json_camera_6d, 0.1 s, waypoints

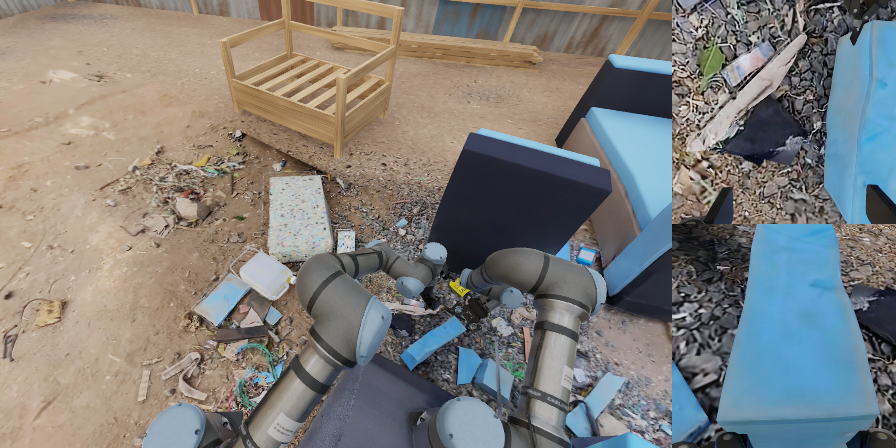R 507 444 1331, -67 68 30, -52 -71 47, 59. L 318 298 1199, 2 67 74, 61 58 -55, 88. Camera 1326, 3 -67 -74
{"right": {"position": [0.507, 0.444, 1.331], "rotation": [-0.536, -0.163, -0.828, -0.517, -0.712, 0.475], "gripper": 0.059}, "left": {"position": [0.318, 0.298, 1.199], "rotation": [0.795, -0.460, 0.395, 0.606, 0.578, -0.546], "gripper": 0.088}}

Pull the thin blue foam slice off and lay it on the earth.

{"right": {"position": [0.507, 0.444, 1.331], "rotation": [-0.541, -0.171, -0.823, -0.505, -0.717, 0.481], "gripper": 0.019}, "left": {"position": [0.366, 0.411, 1.204], "rotation": [0.817, -0.426, 0.389, 0.577, 0.600, -0.554], "gripper": 0.088}}
